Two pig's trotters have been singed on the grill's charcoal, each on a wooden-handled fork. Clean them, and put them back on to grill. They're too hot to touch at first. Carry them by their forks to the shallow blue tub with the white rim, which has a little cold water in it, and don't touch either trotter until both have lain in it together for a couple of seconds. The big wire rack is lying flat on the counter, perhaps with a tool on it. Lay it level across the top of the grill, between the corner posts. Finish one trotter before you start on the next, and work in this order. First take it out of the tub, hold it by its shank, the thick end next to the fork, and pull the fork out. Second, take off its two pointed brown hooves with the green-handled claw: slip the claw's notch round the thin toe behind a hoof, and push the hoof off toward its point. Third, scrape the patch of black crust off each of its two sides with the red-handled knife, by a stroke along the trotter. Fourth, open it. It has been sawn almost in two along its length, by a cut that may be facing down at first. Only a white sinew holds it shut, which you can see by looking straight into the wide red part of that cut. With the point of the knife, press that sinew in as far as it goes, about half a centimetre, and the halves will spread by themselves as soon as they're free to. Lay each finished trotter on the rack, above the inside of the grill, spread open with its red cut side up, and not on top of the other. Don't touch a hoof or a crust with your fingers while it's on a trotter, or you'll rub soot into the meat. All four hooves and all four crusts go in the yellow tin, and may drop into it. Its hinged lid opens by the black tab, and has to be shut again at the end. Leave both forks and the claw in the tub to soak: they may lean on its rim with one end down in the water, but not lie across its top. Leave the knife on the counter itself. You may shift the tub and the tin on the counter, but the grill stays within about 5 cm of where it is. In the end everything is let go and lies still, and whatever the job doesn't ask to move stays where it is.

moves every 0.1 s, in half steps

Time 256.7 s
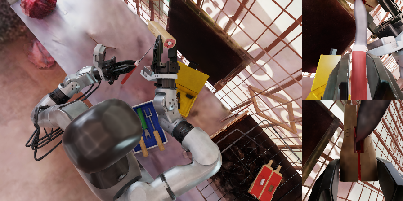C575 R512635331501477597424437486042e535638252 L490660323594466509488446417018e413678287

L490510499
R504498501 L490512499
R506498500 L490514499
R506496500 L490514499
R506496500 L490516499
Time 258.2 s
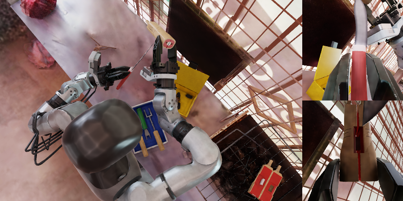C575 R512636331501478597424437486042e535638252 L485665320593465509488446416018e412677280

L500504503
L500504503
L500504503
L500502503
L500502503
L500502503
L500502503
L500502503
L500502503
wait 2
R515500489498502514490 L481526497503500505490
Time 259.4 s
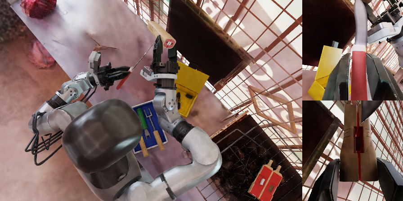C575 R512635331502478597424436487042e535638252 L485666320594466509489447416018e412677280

R528500477496504529490 L465550491505500510490
R528500477496504529490 L464552489505500510490
R528500474495504533490 L473546506511500521490
R532502470495504539490 L479546521515502532490
R545502462496506547490 L476550533519500541490
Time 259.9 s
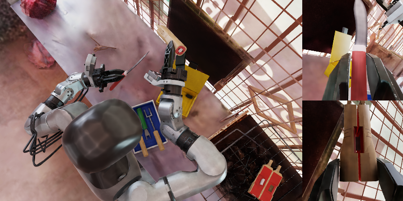C575 R521635325512483598441419493042e539640246 L479676322598480507496453412018e410675279

R543502461497506548490 L474552536518498543490
R540500458497504548490 L474552536518498543490
R540500458498502547490 L472552537518498543490
R540502455501502547490 L473552540521498543490
R538502454504500547490 L471554541520498544490
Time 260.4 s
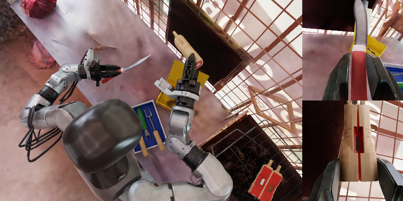C575 R532637316523491597474404498042e542645234 L474687329599510506509467406018e408671285

R538504451507500546490 L471554541520498544490
R542504449508502545490 L471552541521498543490
R542506447511502545490 L471550541521496543490
R544506445512502543490e489546431 L471548541521496543490
R525500463510498528490e489534452 L480532528514498529490
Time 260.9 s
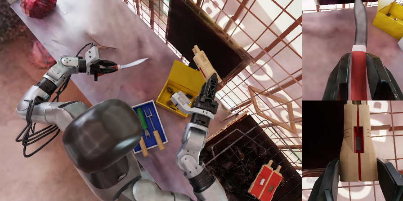C575 R544641304531497595509401494042e541653220 L469697337591539511517486403018e407667290

R522496463513498525490 L480532528513498528490
R529504456511500526490 L479536530513498530490
R530510457509502526490 L482532527513498528490
R529504459510502525490 L483534522508498521490
R534510453512502529490 L486538519507498517490
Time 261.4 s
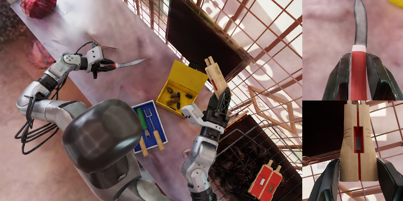C575 R552644294535499594528405488042e537658209 L466704341583554515519497402018e408666293

R536516454509504526490 L488534516506498514490
R533510454510502528490 L492538509505500510490
R534512450510504531490 L495542506
R530514457506504527490 L496536504
R526512456506504529490 L496522502
